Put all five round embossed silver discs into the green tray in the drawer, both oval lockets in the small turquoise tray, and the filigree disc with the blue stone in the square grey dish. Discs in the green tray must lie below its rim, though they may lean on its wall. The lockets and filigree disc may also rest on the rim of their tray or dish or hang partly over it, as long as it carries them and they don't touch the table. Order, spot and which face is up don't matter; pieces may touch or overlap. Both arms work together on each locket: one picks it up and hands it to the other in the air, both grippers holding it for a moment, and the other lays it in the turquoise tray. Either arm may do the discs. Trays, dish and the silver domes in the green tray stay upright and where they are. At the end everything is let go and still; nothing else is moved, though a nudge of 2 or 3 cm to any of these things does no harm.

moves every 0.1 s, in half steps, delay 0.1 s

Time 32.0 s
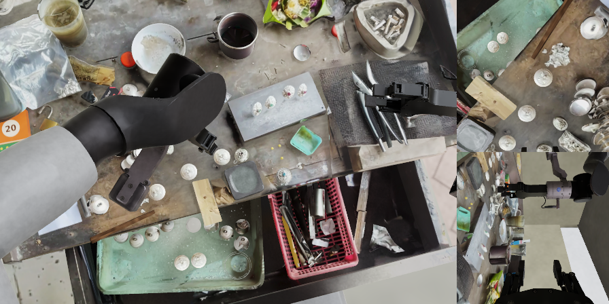C576 R559708321401500511500400500041e635679243 L489736314500600502416499554037e443634261

L507500516498508500500e532478512
L501498518502508502500
L501498516500506502500
L503500515498506500500
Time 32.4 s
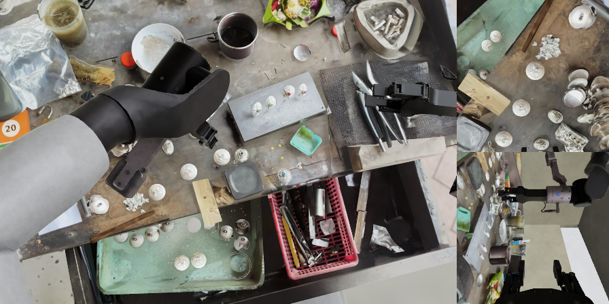C576 R559708321401500511500400500041e635679243 L490736317500600501419500558037e447632262

L504502511498506500500e527482507
L504502503e521480506
L497498506
hold
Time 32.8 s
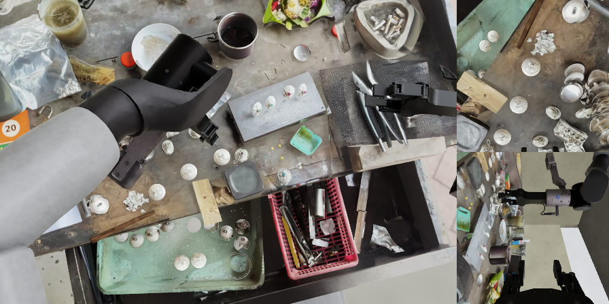C576 R559708321401500511500400500041e635679243 L490737318500600499420500560037e450631263

hold
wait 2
L500512502502500500493
L500524502500500500493
L500528500
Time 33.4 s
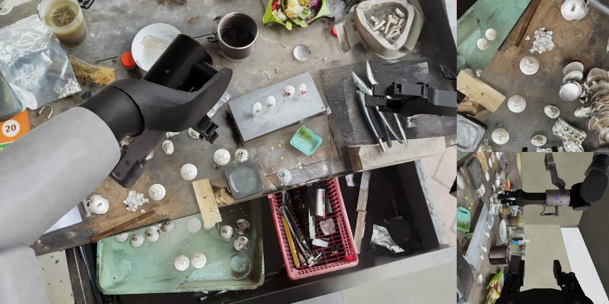C576 R559708321401500511500400500041e635679243 L490738319500600500420500560031e451632264

L500518500
L500514498
L500516498
L500518498
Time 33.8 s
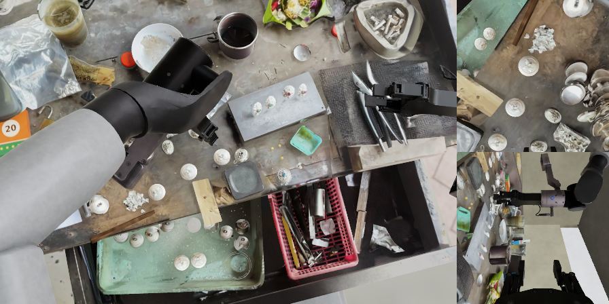C576 R559708321401500511500400500041e635679243 L490742319500600500420500560030e452634264

L500516498
L500516498
L500514498
L500510498
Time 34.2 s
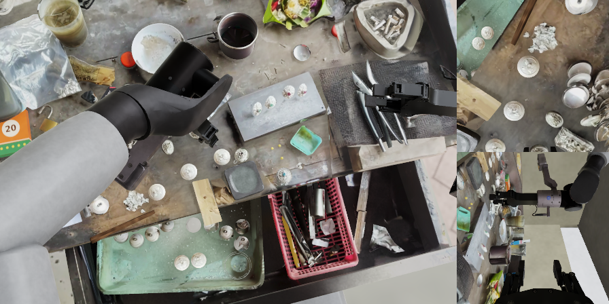C576 R559708321401500511500400500041e635679243 L490744319500600500420500560030e453636264

L500504500
hold
hold
hold
